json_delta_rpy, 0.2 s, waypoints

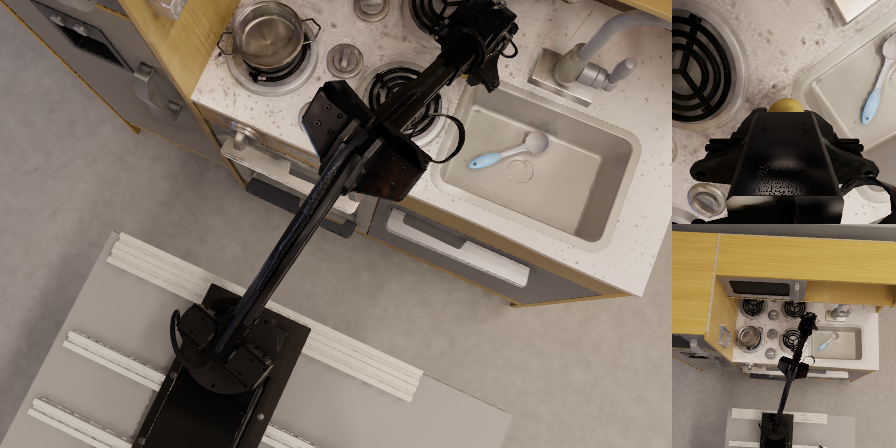R 458 -111 51, 16 0 -99, -57 -81 -9, 30. Camera 63 -93 832, 15 7 -99, 42 -91 0

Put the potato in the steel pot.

{"arm": {"position": {"x": -4.6, "y": 21.9, "z": 30.9}, "rotation": {"roll": 0.1, "pitch": 0.3, "yaw": -4.9}, "grip": 0.00}}
